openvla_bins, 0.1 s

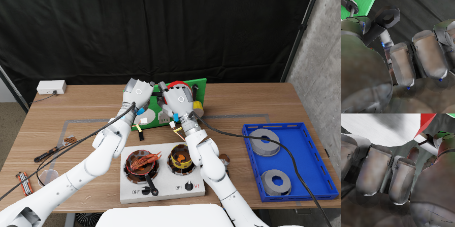R -40 -78 977, -39 -26 88, -14 96 23, 28, tips -62 -144 232, -58 -180 232, -30 -144 134, -9 -147 130, 10 -154 122. L -84 -75 976, -5 -9 99, 12 -99 -9, 15, tips -57 157 221, -58 181 223, -30 153 127, -9 155 124, 10 161 115. Camera 1013, 0 -66 -75

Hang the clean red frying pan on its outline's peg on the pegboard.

130 130 124 128 128 128 80 128 128 128 128 128 128 128 128 128 128 128 128 128 128 128 128 128 128 128 128 128 0 128 128 128 128 128 128 128 128 128 128 128 128 128 128 128
